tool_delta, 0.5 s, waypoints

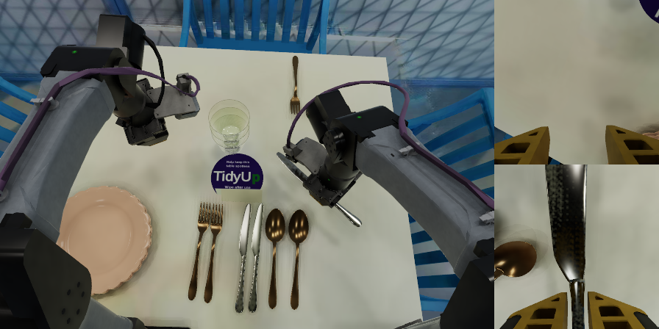R 157 612 195, 1 100 -3, 72 1 70, 9. L -182 538 310, 2 97 26, 34 23 -91, 34. Camera 698, 0 92 38, 100 0 0

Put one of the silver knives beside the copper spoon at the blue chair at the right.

R554693510497502415491 L500500500500500500501
